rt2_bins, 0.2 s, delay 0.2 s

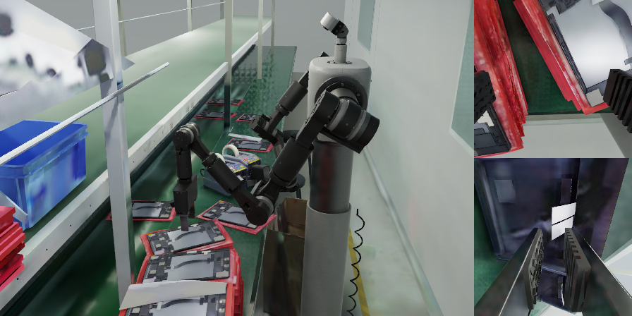R 373 -230 91, 79 -59 -18, 14 -11 98, 16. L 480 426 207, -3 -1 -100, -1 -100 1, 80. Camera 125 1767 930, 13 -93 -34, -99 -14 0

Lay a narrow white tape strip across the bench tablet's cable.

0 128 127 128 128 128 128 255 128 128 128 128 128 128 0
